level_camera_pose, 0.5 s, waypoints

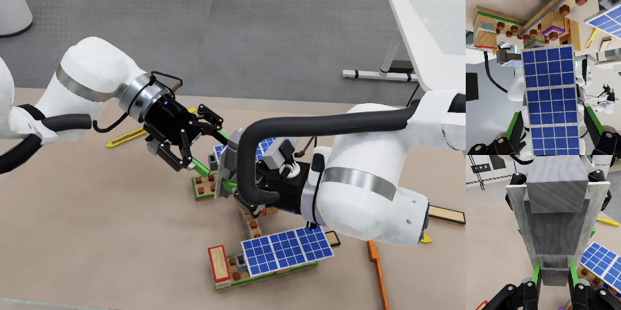R 4 577 412, -79 38 49, 53 -1 85, 39. L -26 537 431, 78 38 -50, 54 0 84, 83. Camera 738, 0 77 64, 100 0 0
R501644353421538549553499585039 L494634358578538450554500584083

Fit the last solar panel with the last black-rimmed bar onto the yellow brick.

R501644353421538549553499585000 L498636355578538451553500585083
